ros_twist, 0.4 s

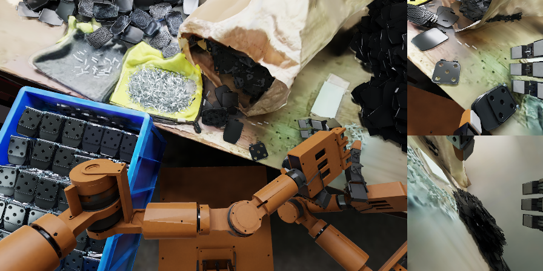R 319 -437 103, 93 -1 -38, 2 100 1, 114, tips -129 -30 147, -227 -163 110, -204 -195 108, -177 -221 95. L 294 -218 34, 11 42 -90, 96 -26 0, 91, tips -131 48 138, -181 148 118, -159 180 122, -130 204 111. Camera 271 62 636, 17 -1 -98, -2 -100 1

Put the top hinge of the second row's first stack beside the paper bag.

right_twist: {linear: {x: 0.000, y: 0.000, z: 0.000}, angular: {x: 0.00, y: 0.00, z: 0.00}}
right_gripper: {position: 0.114}
right_thumb: {thumb_x: 0.000, thumb_y: 0.000, thumb_z: 0.000}
right_index: {index_x: 0.000, index_y: 0.000, index_z: 0.000}
right_middle: {middle_x: 0.000, middle_y: 0.000, middle_z: 0.000}
right_ring: {ring_x: 0.000, ring_y: 0.000, ring_z: 0.000}
left_twist: {linear: {x: -0.014, y: 0.154, z: 0.059}, angular: {x: 0.01, y: -0.01, z: -0.05}}
left_gripper: {position: 0.090}
left_thumb: {thumb_x: 0.000, thumb_y: 0.000, thumb_z: 0.000}
left_index: {index_x: -0.004, index_y: 0.006, index_z: 0.011}
left_middle: {middle_x: 0.000, middle_y: 0.000, middle_z: 0.000}
left_ring: {ring_x: 0.000, ring_y: 0.000, ring_z: 0.000}
